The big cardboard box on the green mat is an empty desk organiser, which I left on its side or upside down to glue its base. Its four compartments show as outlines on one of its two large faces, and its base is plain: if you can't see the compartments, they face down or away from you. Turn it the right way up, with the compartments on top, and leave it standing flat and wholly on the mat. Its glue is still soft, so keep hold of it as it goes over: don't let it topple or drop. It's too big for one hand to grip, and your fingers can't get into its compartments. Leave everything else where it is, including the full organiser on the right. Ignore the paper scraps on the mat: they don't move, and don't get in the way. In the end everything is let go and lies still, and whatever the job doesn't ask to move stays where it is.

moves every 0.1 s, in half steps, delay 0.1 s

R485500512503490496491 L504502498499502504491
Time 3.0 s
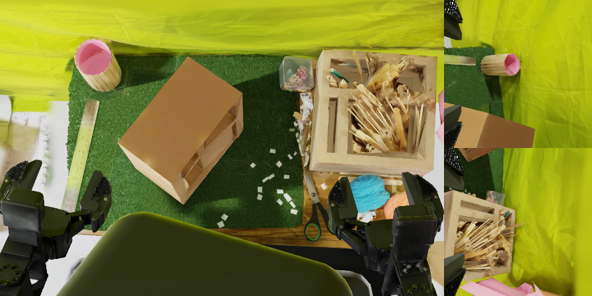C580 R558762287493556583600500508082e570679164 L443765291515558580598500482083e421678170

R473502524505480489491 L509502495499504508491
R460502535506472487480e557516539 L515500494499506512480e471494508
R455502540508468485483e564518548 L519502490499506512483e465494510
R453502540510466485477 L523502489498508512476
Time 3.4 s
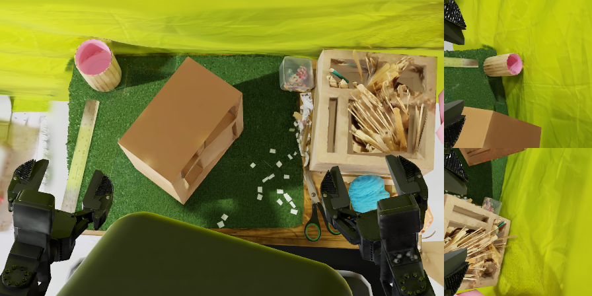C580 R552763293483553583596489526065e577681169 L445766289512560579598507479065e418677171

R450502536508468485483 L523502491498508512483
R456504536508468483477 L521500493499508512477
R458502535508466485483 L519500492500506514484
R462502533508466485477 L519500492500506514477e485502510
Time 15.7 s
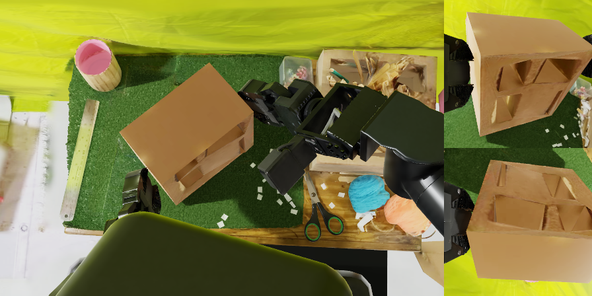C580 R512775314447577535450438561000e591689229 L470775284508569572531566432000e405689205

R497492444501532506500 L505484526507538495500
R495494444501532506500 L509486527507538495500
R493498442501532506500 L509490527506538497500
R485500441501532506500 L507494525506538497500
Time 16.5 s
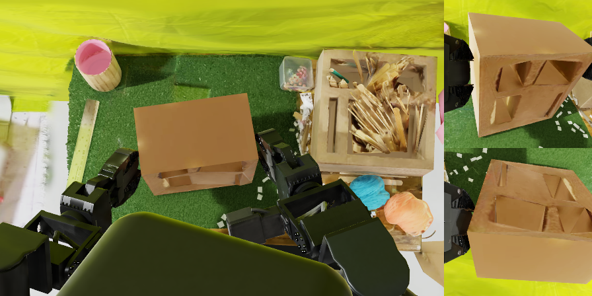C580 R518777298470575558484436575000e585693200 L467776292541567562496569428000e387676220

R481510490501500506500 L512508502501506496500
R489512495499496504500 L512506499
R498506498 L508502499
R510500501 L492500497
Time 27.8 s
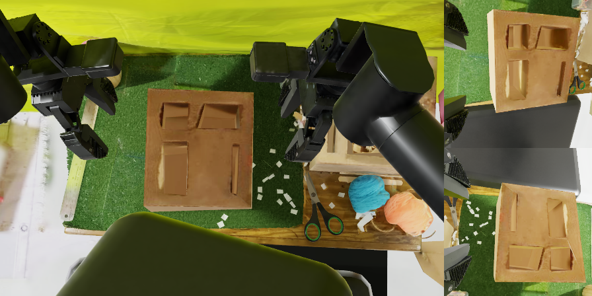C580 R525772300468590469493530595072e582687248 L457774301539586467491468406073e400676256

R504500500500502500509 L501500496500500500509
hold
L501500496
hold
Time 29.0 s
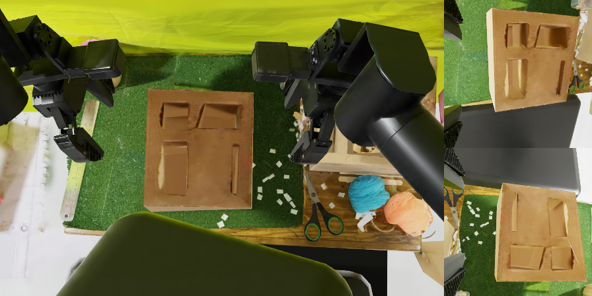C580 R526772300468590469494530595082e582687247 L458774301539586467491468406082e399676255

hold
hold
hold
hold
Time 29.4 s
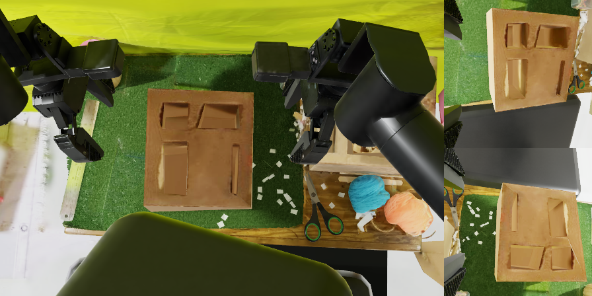C580 R526772300468590469494530595082e582687247 L458774301539586467491468406082e399676255

done
